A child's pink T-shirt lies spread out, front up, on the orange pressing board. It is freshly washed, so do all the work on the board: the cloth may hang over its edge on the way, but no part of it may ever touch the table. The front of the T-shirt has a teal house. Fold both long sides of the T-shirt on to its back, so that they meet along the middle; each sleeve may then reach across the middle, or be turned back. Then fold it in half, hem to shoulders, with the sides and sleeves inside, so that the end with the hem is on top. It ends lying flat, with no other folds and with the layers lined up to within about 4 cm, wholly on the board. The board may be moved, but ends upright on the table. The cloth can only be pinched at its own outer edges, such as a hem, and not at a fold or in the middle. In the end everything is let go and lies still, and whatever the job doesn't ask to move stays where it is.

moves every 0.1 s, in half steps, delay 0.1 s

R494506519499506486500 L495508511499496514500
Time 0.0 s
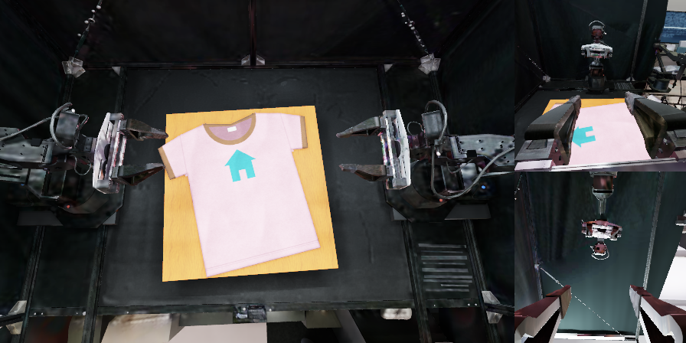C572 R540632301400496499501504400055 L456629302600493504504493400055

R488514537499514472500 L490514523499490530500
R482514554496520464500 L489514531500488536500
R482512560494522464500 L488510537502484536500
R482514558494520466500 L486514540502484536500
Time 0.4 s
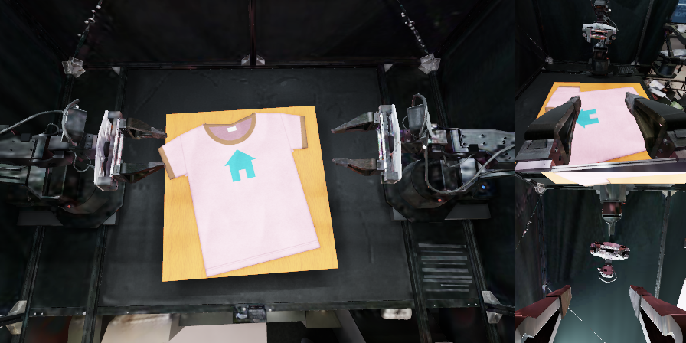C572 R538637306401514506495504400055 L454634304599512508509493401055

R482514558494520466500 L486518540500484538500
R482516558492518467500 L486520540500484536500
R482518556493518469500 L488524539498482536500
R482522556491514471495 L490530537496482535495
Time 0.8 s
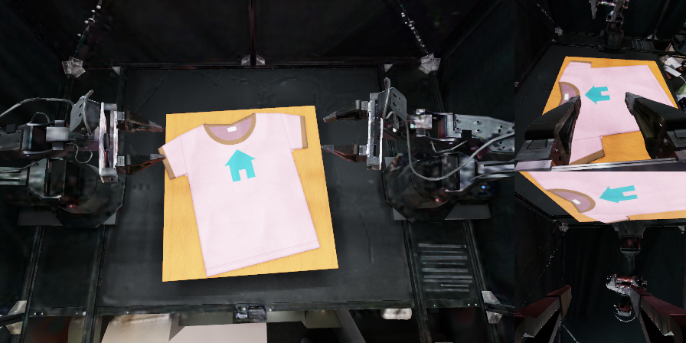C572 R535643316409538515485504401055 L451639310592535516519495402055

R482522554491510473495 L490530537497482532495
R484522556491508475500 L490532537495482533500
R483524552489506475500 L490534539495480533500
R483526550491502477500 L490536539495480531500
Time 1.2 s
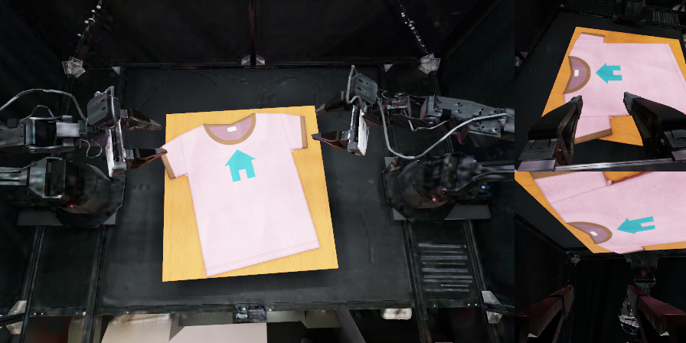C572 R532651325419557518481504402051 L449646315581555523529497404051

R481524552491500477500 L490536537495480527500
R483528552492498479500 L490540537493480525500
R483526550492496481500 L490540537493480525500
R483528548494496483500 L492540535492482523500
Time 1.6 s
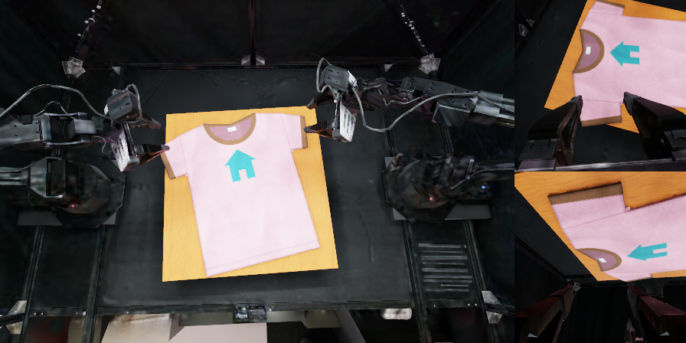C572 R530660333431571513484503401051 L446655320566569528540499408051

R483530548494496483500 L491542533492482521500
R483528546496496484495 L491542533492482519495
R485530546497496486495 L491544533492482517495
R487512534499498494500 L495530525495488511500
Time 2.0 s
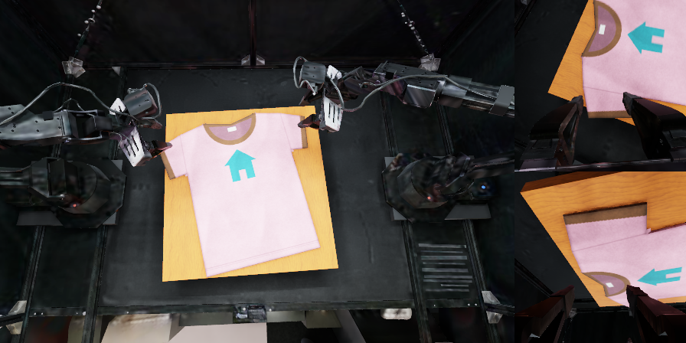C572 R527669340441580507489501401048 L444664325553579530548501412048

R489508529500500496500 L494528521497490506500
R489506527500500498500 L494532517497490506500
R491510529500500498500 L494534517495490509500
R492498523 L496524515497494506500
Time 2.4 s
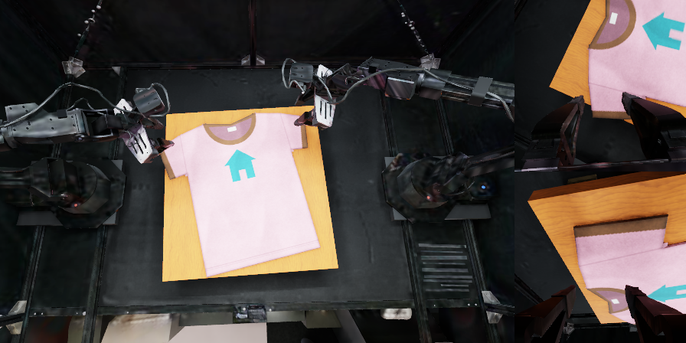C572 R526675344446584504491500400046 L444669328547583530553501415047

R492494519502504502500 L495520513498494504500
R492492517 L495520511
R492494519 L495518511
R492492517502502504500 L497516512500496500500
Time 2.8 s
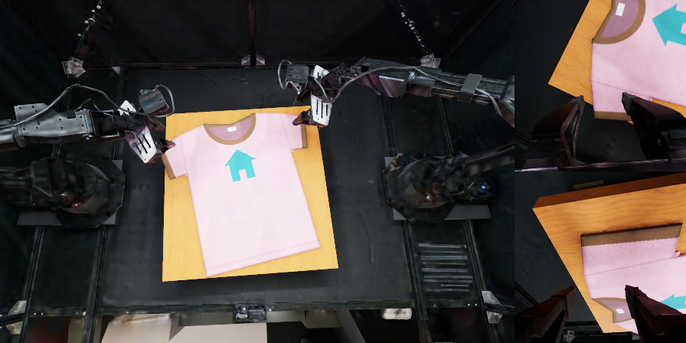C572 R526679345449586504491500400046 L443673329544585530555501416047

R492492517 L497516512498494502500
R492490519 L495516511
R492488519502504504500 L497514510
R494484515502504504500 L497508508
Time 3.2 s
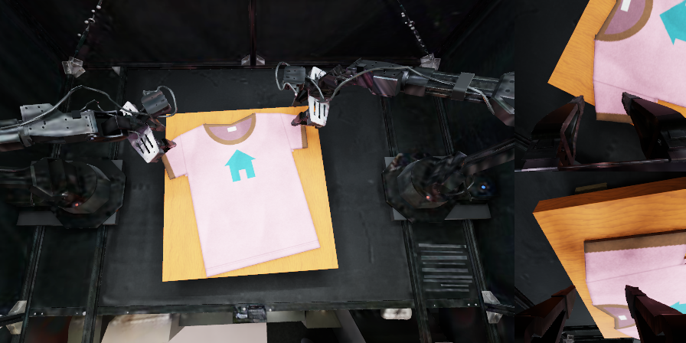C572 R525682347450586504492500400046 L443676330542585530556501417047

R495480513503504506500 L499504506
R495476509501504506500 L499502506
R495476509501504506500 L497500506
R495478509501504506500 L497500506
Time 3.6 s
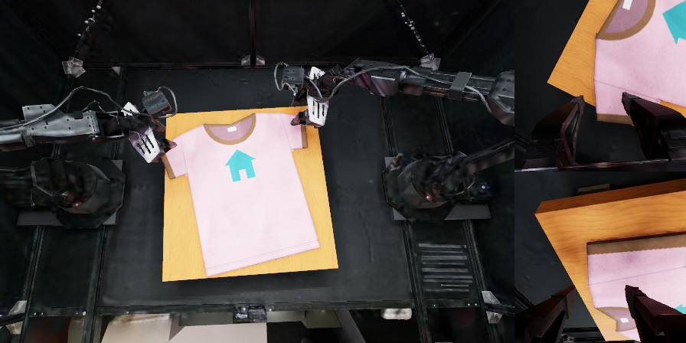C572 R525682347450587504492500400046 L443677330542586530556501417047

R495476511503504508500 L497498506
R497478508503504506500 L498498504
R496480504
R498486504
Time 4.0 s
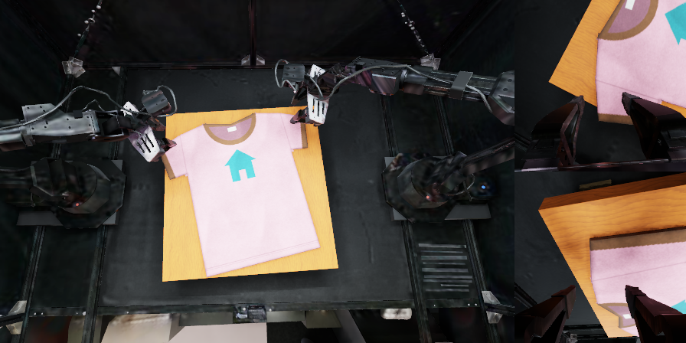C572 R525680348449586505490500401046 L442677331542586530557501418047

R500492502
hold
hold
hold
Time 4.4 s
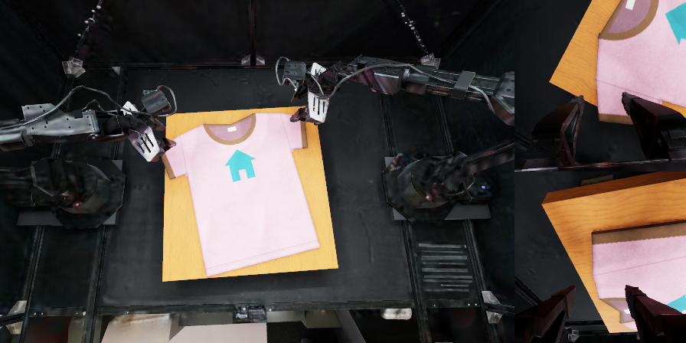C572 R525679348448585506490501401046 L442677331542586530557501418047

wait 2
R492500505 L502500502
R485502510 L502500504
R489518507 L502512504
R494536503 L500526502
R498544500 L502534500
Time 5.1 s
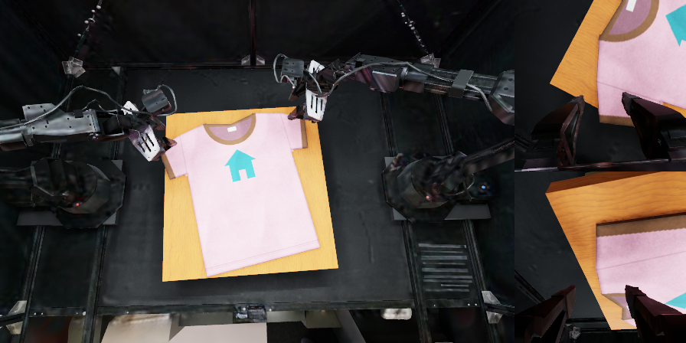C572 R522679350447584507489501401046 L443678331543585531557501418047

R502550496 L498536498
R506544495 L498528498
R507540493 L498524500
R505538493 L498522498
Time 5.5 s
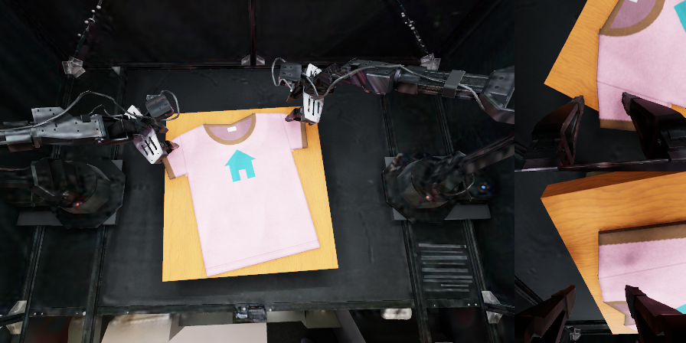C572 R522683350446584507489502401046 L443683331543585531557501418047

R507540493 L500522500
R507536493 L500516498
R507534493 L498518498
R507536493 L498518498
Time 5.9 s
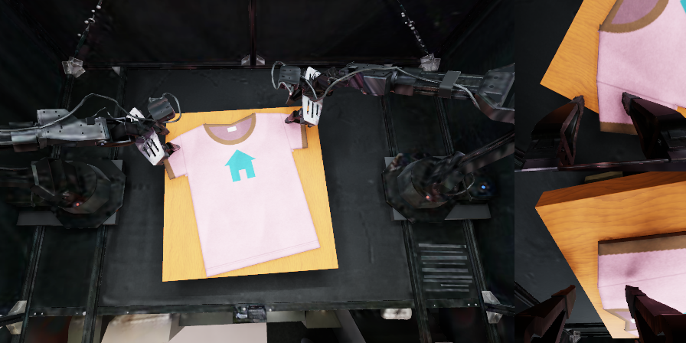C572 R522686350446584507489502401046 L443685331543585531557502418047

R507534493 L498518498
R509530493 L498514498
R509526493 L496512496
R509524493497498494500 L494512497
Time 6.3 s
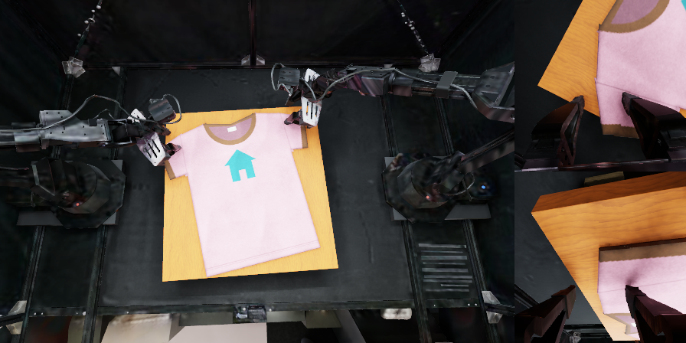C572 R521687351446584507489502401046 L443686332544584531557501418047

R509526493495498494500 L494512497
R509522493 L494510497
R511526493495498494500 L494510497
R511524493497498494500 L494510497
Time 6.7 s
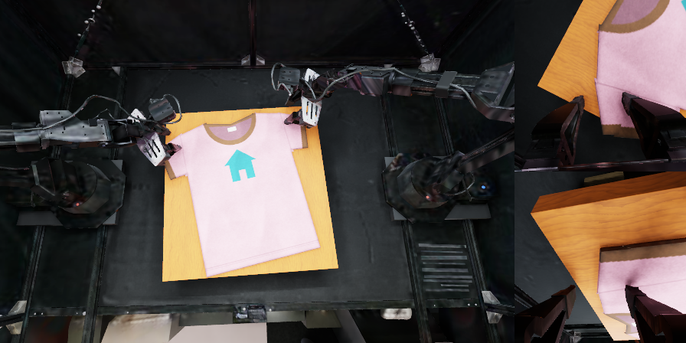C572 R521688351446584507489501401046 L443686332544584531557501418047

R509520493 L496508496
R509520493 L496506498
R509520491 L496508498
R509522491497498494500 L496508498
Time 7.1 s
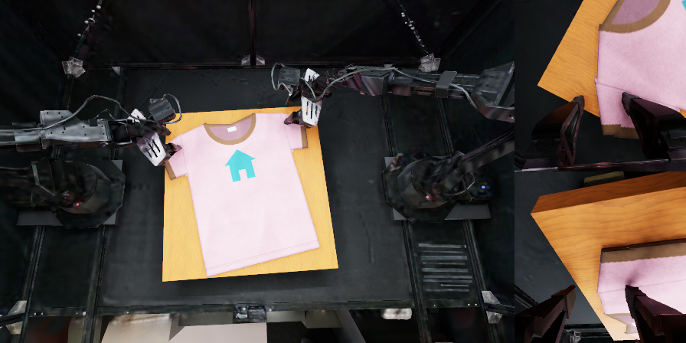C572 R521688351446584507489501401046 L444687332544584531557501418047

R509520493 L496508498
R509520493 L496508498
R509520493 L496508498
R509520493 L496506496
R509520493 L494508499
R509520491497498494500 L496506496
R509520493 L496508496
R511522493497498494500 L494508499
R509522491497498494460 L494514499498500504460
R507520489497498494460 L494522499498500504460
R509522487497498494468 L494520499498500504468
R509522487497498494486 L489522495499500506483
